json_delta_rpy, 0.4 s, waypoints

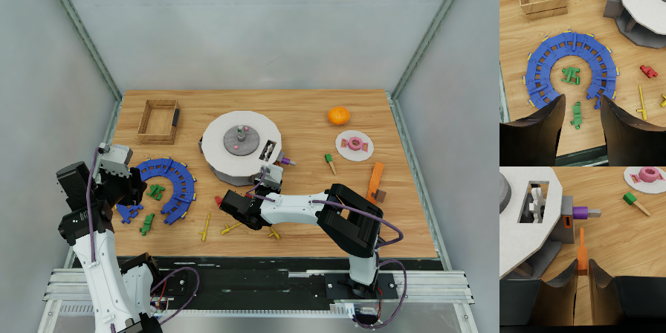R 291 -63 90, 89 -39 -25, -39 -92 5, 12. L 224 328 216, 82 -19 -54, -23 -97 -1, 43. Camera -142 -3 941, 50 2 -86, 2 -100 -2

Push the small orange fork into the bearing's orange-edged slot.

{"right": {"position": {"x": 9.0, "y": 12.4, "z": -2.9}, "rotation": {"roll": 0.9, "pitch": -3.8, "yaw": -0.6}, "grip": 0.00}, "left": {"position": {"x": -0.1, "y": 0.1, "z": 0.4}, "rotation": {"roll": -0.2, "pitch": 0.5, "yaw": 0.1}, "grip": 0.50}}
